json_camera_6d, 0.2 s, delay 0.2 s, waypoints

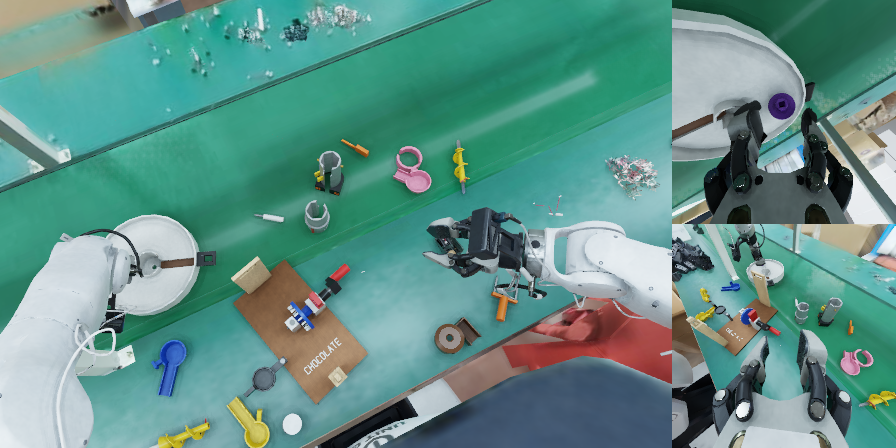R 161 32 692, -92 -9 38, 22 -92 32, 40. L -481 94 855, -39 10 92, -92 -12 -38, 51. Camera 910, 0 -33 -95
{"right": {"position": [0.161, 0.032, 0.692], "rotation": [-0.324, -0.377, -0.868, 0.221, -0.922, 0.318], "gripper": 0.040}, "left": {"position": [-0.481, 0.094, 0.855], "rotation": [-0.067, 0.988, -0.139, -0.919, -0.115, -0.378], "gripper": 0.051}}

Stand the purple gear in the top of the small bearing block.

{"right": {"position": [0.161, 0.031, 0.692], "rotation": [-0.325, -0.377, -0.867, 0.221, -0.922, 0.318], "gripper": 0.040}, "left": {"position": [-0.486, 0.098, 0.867], "rotation": [-0.072, 0.987, -0.145, -0.913, -0.124, -0.388], "gripper": 0.051}}
